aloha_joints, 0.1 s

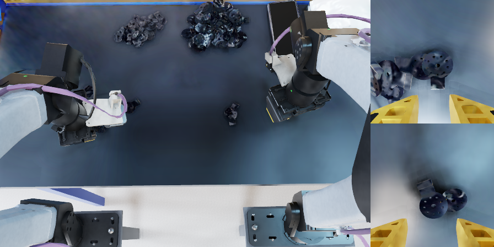R joints -1 92 49 -49 0 -20, 241 -236 34, -2 -1 -100, 32 -95 0, 42. L joints -8 79 37 -40 -2 71, 221 208 32, 13 2 -99, -97 -20 -14, 23. Camera -12 -23 701, 33 2 -95, -2 -100 -3
[-0.134, 1.377, 0.638, -0.700, -0.043, 1.242, 0.25, -0.020, 1.600, 0.853, -0.850, 0.008, -0.345, 0.45]

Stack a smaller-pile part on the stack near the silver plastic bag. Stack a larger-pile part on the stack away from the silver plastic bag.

[-0.138, 1.393, 0.608, -0.665, -0.046, 1.224, 0.24, -0.019, 1.631, 0.862, -0.818, 0.001, -0.355, 0.46]
